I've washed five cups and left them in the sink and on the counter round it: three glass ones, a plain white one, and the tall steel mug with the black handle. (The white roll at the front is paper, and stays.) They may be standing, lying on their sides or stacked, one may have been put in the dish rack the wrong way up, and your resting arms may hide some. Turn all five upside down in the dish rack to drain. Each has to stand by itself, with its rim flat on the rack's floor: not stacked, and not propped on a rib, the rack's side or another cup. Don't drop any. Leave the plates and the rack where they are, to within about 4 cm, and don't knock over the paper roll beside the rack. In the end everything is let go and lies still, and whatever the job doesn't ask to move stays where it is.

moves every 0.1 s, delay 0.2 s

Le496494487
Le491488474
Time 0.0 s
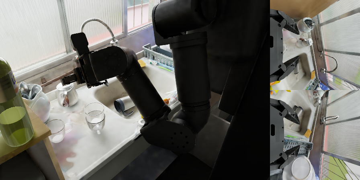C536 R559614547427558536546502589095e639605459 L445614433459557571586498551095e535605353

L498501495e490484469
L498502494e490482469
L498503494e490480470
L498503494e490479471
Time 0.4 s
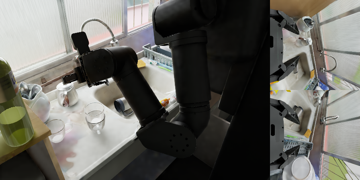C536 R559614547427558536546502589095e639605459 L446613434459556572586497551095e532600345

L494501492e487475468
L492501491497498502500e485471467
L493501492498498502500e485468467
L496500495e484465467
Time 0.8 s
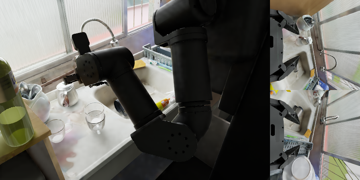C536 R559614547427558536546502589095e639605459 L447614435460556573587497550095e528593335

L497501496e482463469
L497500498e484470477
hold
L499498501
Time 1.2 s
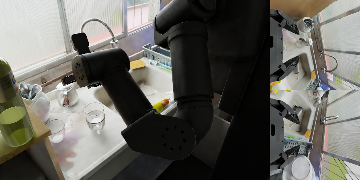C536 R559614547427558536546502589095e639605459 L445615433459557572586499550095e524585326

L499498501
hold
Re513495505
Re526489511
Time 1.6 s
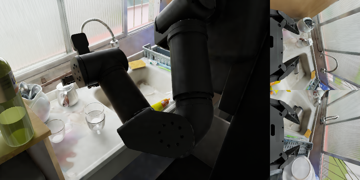C536 R559614547427558536546502589095e639604459 L445614433459557571586499551095e523581324

R504500501e532485513
R505501502e532483514
R507501504e534480515
R509502506501502497500e536476517
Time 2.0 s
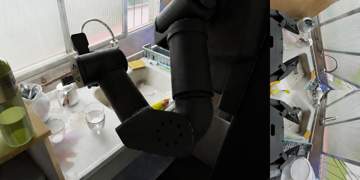C536 R557614546425556535545504589095e647601462 L445614433459556571586498551095e522580323

R509502507502502497500e537473518
R507500507502502498500e538470519
R503500503e540465521
R502499502e544459524
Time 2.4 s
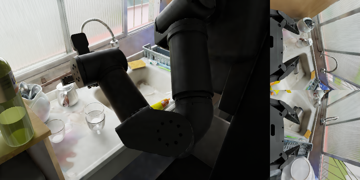C536 R559615547426557535544502590095e656595466 L445614433458556571586498551095e522580323

R504501501e542456525
R503501500e535458523
hold
hold
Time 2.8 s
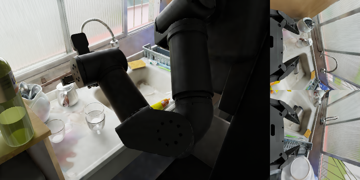C536 R559615547426557536544500590095e666586471 L445614433458556571586498551095e522580323

R498497501499502502500
R498497500
R498499498
R498499497
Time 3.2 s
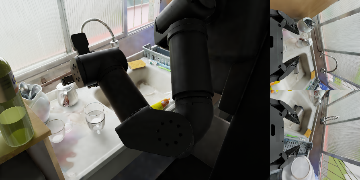C536 R560615548427558537545500589095e670582473 L445614433458556571586498551095e522580323

R499499499
hold
R504503500499501500500
R510507500499503499500
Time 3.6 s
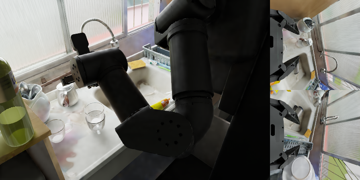C536 R560615547427557537545501589095e671580474 L445614433458556571586498551095e522580323

R523517501499506498500
R533525501499507498500
R543535500497509496500
R550541502496512494500
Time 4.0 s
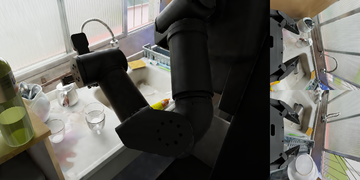C536 R566618549430558541550500586095e673579469 L445614433458556571586498551095e522580323

R548543506493514492500
R543544509491515491500
R531534511492513492500
R523527510492511493500
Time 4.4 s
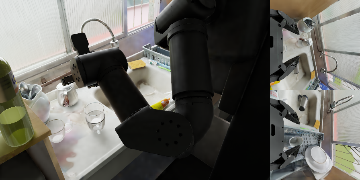C536 R585635551444568548565500576095e674577459 L445614433458556571586498551095e522580323

R513516509495507495500
R507509507498504497500
R501504503
hold
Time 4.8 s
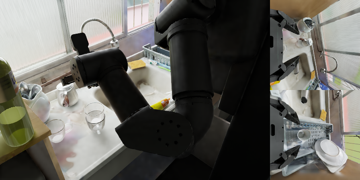C536 R595645555458577548575499566095e671581462 L445614433458556571586498551095e522580323

hold
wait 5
R497506502
R494512504
R489519509
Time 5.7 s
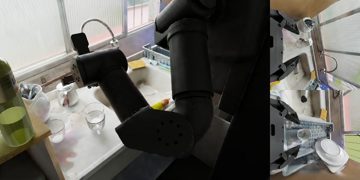C536 R595647555459578548575500566095e670583463 L445614433458556571586498551095e522580323

R486524513
R486523513
R487518512
R491511509
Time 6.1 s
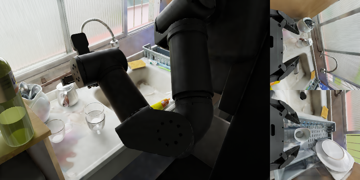C536 R591655559459578547576500565095e667585467 L445614433458556571586498551095e522580323

R494506506
R497503503500500501460
R498500501500500501460
R499499501500500500460
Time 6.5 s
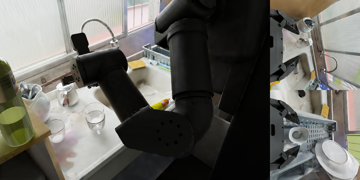C536 R588660561459578547576500566093e665588470 L445614433458556571586498551095e522580323

R499499501500500500460
R500499500500499500460
R500499500500500500460
R500500501500500500460
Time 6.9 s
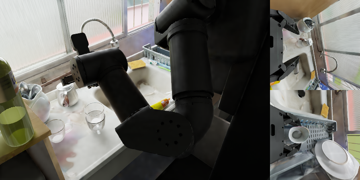C536 R588660562459578547575500566065e665588471 L445614433458556571586498551095e522580323

hold
hold
R500493500
R500487500
R499471501
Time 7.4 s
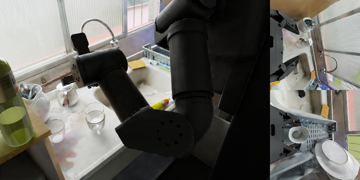C536 R588660562459578547575500566065e665588471 L445614433458556571586498551095e522580323

R499459500
R487453496503500503490
R475453489504500505490
R463461477504500507490
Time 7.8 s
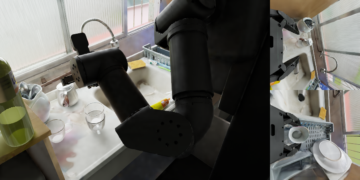C536 R587648560459578547575501566065e664588471 L445614433458556571586498551095e522580323

R456464476505500509490
R453480470502497507490
R455490471502496505490e493506499
R455506471501493503490e500500506
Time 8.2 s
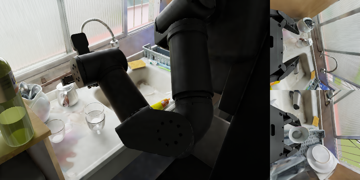C536 R573633552452572551575504566065e659593467 L445614433458556571586498551095e522580323

R458522469500490499490
R459534469498489497490
R458537470498488497490
R459539471499487496490
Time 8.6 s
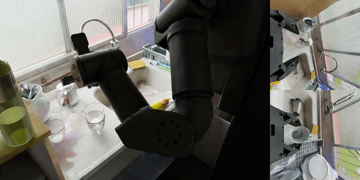C536 R555637541446570547568504573065e656595469 L445614433458556571586498551095e522580323

R459540471499487496490
R458539472499488496490
R458539473499488496490
R459538474499488497490
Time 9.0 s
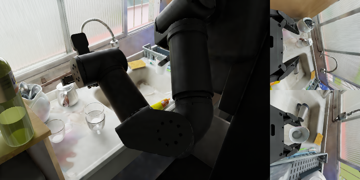C536 R539654529443574536555502584065e649598477 L445614433458556571586498551095e522580323

R462538476499489497490
R472538483500492497490
R481538489500495499490
R491537494
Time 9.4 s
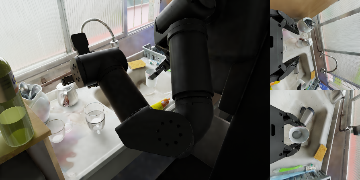C536 R524670520442577526541500591065e639602483 L445614433458556571586498551095e522580323

R498536496
R500529498
R501524499
R499515499
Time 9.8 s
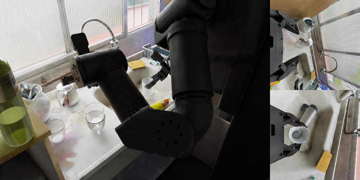C536 R521685518442577524539500592065e634604483 L445614433458556571586498551095e522580323

R499510499
R498504499
hold
hold
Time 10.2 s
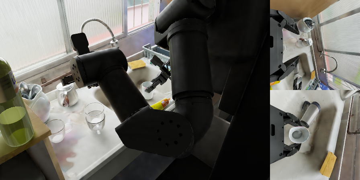C536 R521690518442578524539500592065e632604483 L445614433458556571586498551095e522580323

hold
R500501499500499500526 L504502504499501499500
R500502500500500500526 L508505508499502499500
R501501501500500500523 L518511520499505499500
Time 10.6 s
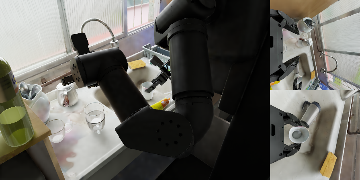C536 R521691518442578524538500592065e632604483 L445615433459557571586498551095e522580323

R501501500500500500512 L528516528498507499500
R502495500 L537520537497510498500
R503490499 L541523542497511497500
R506476499 L542524544497511497500
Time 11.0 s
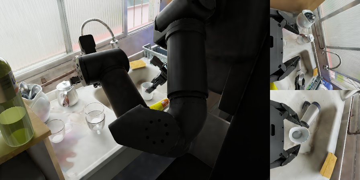C536 R521691517441578524538500592090e632604483 L453620441465560572589498545095e518581325

R509465497 L541524543497511497500
R514456504501500500504 L541525543498512498500
R519454509 L540526542498513499500
R525457523502499501500 L541528541498514499500
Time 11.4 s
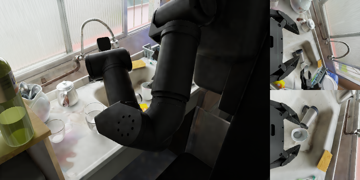C536 R523680516442578524538500592090e637602484 L470631457478564573595497532095e508586333

R528462532 L539529541498514500500
R533465536502499500500 L539531541498515500500
R532464535503499501500 L539531541498516500500
R533463530504500501500 L538532539499517501500
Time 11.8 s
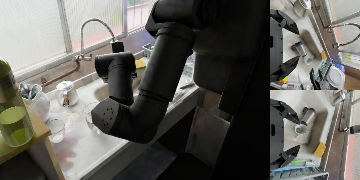C536 R533663525440577523537500593094e647596488 L486644473492567573599497513095e500592346

R532461524503502502500 L538533539499517501500
R531457516504504503500 L538535537498517501500
R531455512504505504500 L538533539499517501500
R528455504504506505500 L536533538499516501500
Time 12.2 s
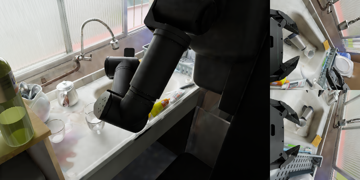C536 R544646537438573528538498592094e659587489 L501658488509569572599498489095e496597361

R528455502504508506500 L535533536499516502500
R523463498503507505500 L528527530499513502500
R520470499503506504500 L523522524499511501500
R512481498502503503500 L514514517499507501500
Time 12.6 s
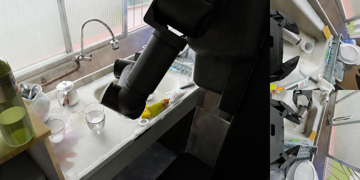C536 R554627539435566538547496588094e668582480 L516672502524570567594499467095e496601378

R508488499 L508509511499504501500
R504495499 L504503506
R502498500 L502500503
L501499502
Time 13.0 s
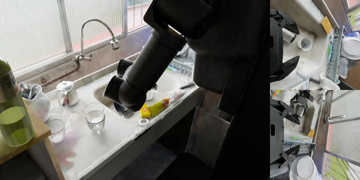C536 R559619539434563542551495586094e671580473 L521678508529572564591500459095e497602388

L501499502
hold
L501498501
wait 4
R498500499498501501500 L501504504
R496499498495501501500 L501508508
R491497498490502503500 L504514516
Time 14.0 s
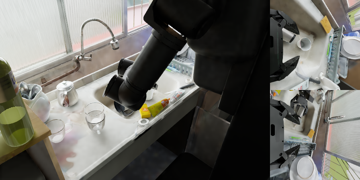C536 R559619538434563541550496586094e671581473 L522678509529572564591500458095e497602389

R487495499487503505500 L505519521
R482492499483504507500 L507521521
R480491498479504508500e480510528 L506521518
R478489500479504509500e491498531 L506517514
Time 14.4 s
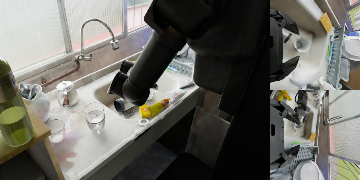C536 R556620534433567530552514584094e665586477 L524683516529571564591500458095e501603396

R482495497479503506500 L505514511
R481495495478503507500 L503509507
R480494496478504507500 L501506504e497496509
R479493496478504507500 L500503502500500500460e494496506
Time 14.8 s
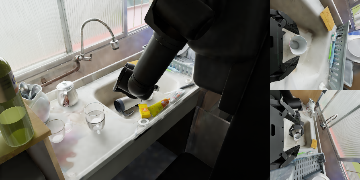C536 R547616531425565512552546572094e659588487 L526690521529572564591500458095e505603404

R478491495479504507500 L498502501500501501460
R478490496479505507500 L498501500500500500460
R477489495478505508500 L499501499500500500460
R477488496478506508500 L499501499500500500460
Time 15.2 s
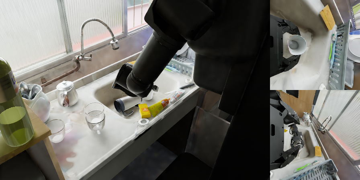C536 R538611528418557496548573549094e656588492 L527691522529571563591500458075e504602406

R477487496479506508500 L499501499500500500460
R476487495479506508500 L500495499500500500460
R475487495478506508500 L500489499
R476487494478505508500e489509496 L498475501502499496490e484495490
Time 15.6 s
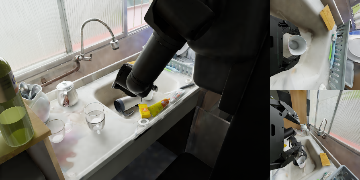C536 R528605525411543487541589519094e652591493 L526690522529572563591500458073e503602406

R477487494479505508500e489509494 L496464501504498492490e480494485
R481490495484504506500 L488456500507497488490
R484492496487503505500 L488451500510496481490
R490494498491502503500 L485451497510495479490
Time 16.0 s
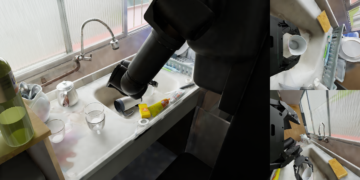C536 R519599523405528483530595488094e647595491 L526680522535566566591493459073e498600401

R494498499494502502500 L485453496510495479490
R497500500497501501500 L485451497510495479490
L485453496510494479490
L485453497510494479490
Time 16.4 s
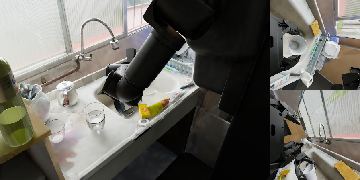C536 R515597522404521483525594477094e645597489 L521659521548543577588470462073e494600391

L486454495510495479490
L484454495510494480490
L484455494510492481490e516508483
L484456492510491481490e520510482
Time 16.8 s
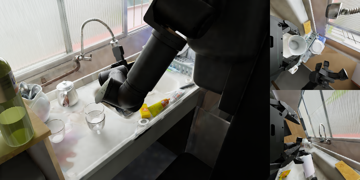C536 R515597522404521483525594476094e645597489 L516638520551515585577449462073e495601384

L484456491511490480490
L483458490511489481490
L484458489510489481490
L483459488510488481490
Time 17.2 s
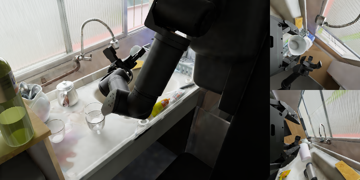C536 R515597522404521483525594476094e644597489 L509619517540488591566434463073e502604377

L482459487510488482490
L485466488509489484490
L487470490508491486490
L492480493505494490490
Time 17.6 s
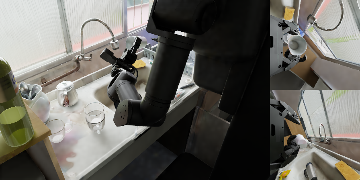C536 R515597522404521483525594476094e644597489 L501602513519467593553424462073e512607371

L494487495503496495490
L496494497501498497490
L498498499
hold
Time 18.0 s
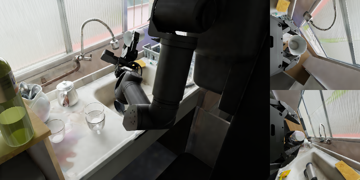C536 R515597522404521483525594476094e644597489 L498594510507459591546420461074e518608369

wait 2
R493500496
R487501492
R478500483
R471500478
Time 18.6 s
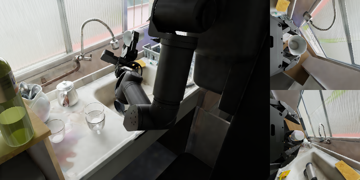C536 R513598522404521483525594476094e643598488 L498594510506459591546420461074e518608369

R472498477
R475497480
R483498486
R489497490
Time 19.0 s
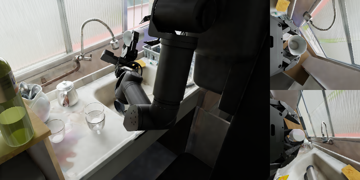C536 R503599514404522483525594476094e637602486 L498594510506459591546420461074e518608369

R495498496500500500460
R498498498500500500460
R499498499500500501460
R499499499500500501460
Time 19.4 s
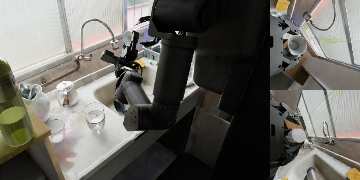C536 R499599512404521483525594475082e634603485 L498594510506459591546420461074e518608369

R500498499500500501460 L502501500
R500498499500500501460 L502501500
R500498499500500501460 L502501500
R499498499 L502501500
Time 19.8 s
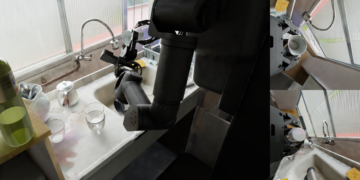C536 R499599512404522483525594475061e634603485 L497593510506459591546420461074e518608369

R499498499 L502501500
R500498500 L502501500
R500498500 L502501500
R500498500
L502501500
L502501500
L502501500
L502501500500500500522
L502501500500500500522
L502501500500500500519
R500503500 L497499500500499501510
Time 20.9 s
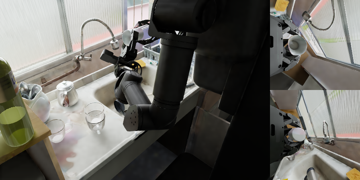C536 R499598511404520483524594475061e634603484 L498593510506459591546420461079e518608369

R500503500 L496499500
R500502500 L497499500
L497499500
hold
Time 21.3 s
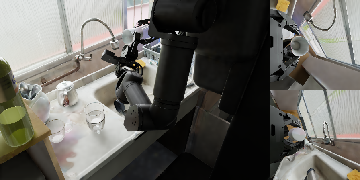C536 R499598511404520483524594475061e634603485 L499594510507459591546420461095e519608368

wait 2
R503502506502500498490 L498501495
R506503511504500496490 L496503489
R513506526509502492490 L492508474
R519508538513503490490 L489512463
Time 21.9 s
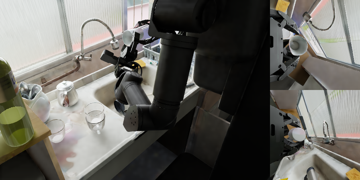C536 R500599512404523483526594477061e634603486 L497594509506459591547420461095e518608367

R525509549517503487490 L485520456495498499500
R528511554520503484490 L483525454490496498500
R529511557520504484490 L483531458484493498500
R529511556520504484490 L484534463480491497500
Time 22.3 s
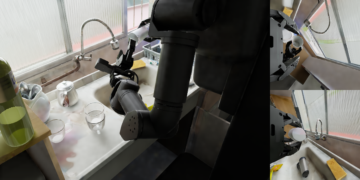C536 R508604528409541493542591494061e638598494 L491599494504463593547419465095e517603355

R529512556519504484490 L486533464478491497500
R528511556519503484490 L486533463477491497500
R527511556518504482490 L487530463478490498500e510474467
R526510554517504482490 L488528464478490499500e511476473
